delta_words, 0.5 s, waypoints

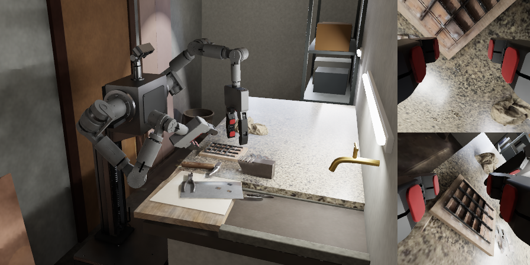R 32 715 1869, 35 44 83, 78 -63 2, 106. L 209 737 1923, 5 100 -2, -38 3 92, 106. Camera 798, 0 34 94, 100 0 0

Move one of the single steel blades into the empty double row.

R right 6 down 8 near 6 tipaway 12 cw 9 tipleft 16 L left 2 away 10 tipnear 1 ccw 21 close 1
